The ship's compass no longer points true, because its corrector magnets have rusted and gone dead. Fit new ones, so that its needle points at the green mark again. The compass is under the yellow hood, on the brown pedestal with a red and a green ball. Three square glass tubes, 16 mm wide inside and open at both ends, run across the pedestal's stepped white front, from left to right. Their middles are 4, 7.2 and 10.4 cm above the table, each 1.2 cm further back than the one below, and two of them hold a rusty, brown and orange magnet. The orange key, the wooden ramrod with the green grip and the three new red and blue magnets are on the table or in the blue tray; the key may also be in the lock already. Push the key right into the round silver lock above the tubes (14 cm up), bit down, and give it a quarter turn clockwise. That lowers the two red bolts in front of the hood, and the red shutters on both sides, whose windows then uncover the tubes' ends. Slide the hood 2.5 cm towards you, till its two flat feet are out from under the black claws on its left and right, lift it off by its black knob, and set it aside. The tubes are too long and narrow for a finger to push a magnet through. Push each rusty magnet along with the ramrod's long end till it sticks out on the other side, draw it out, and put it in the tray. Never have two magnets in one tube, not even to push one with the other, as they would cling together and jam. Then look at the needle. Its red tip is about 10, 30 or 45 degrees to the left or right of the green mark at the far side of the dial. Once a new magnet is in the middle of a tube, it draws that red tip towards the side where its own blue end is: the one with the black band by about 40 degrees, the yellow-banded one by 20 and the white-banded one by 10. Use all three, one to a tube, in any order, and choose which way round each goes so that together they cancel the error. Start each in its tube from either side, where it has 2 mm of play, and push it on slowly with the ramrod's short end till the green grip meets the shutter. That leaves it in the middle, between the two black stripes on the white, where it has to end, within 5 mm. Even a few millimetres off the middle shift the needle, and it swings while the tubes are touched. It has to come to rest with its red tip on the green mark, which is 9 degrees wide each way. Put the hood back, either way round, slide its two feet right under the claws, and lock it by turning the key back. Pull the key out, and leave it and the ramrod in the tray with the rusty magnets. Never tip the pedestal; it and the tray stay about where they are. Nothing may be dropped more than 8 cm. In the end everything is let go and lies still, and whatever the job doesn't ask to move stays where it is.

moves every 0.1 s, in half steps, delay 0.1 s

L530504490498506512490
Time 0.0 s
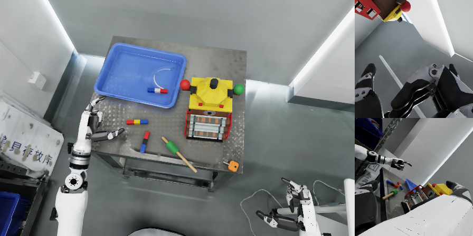C566 R558656264411484544543436564105e551687168 L444666328582445516454453575104e415694215

L562510478497510526489
L596514465495516538483
L613518457494520544489e467496493
L621516454494522548485e463494505
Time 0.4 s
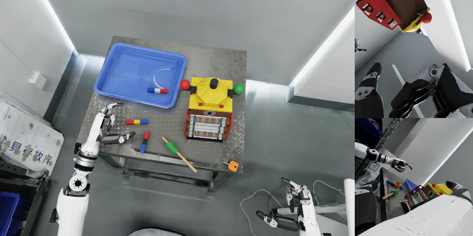C566 R558656264411484544543436564105e551687168 L461668322594467509474447581083e413694214

L622518452495522550491
L622508452496522548488
L623504454496522546492
L625492454496524546492
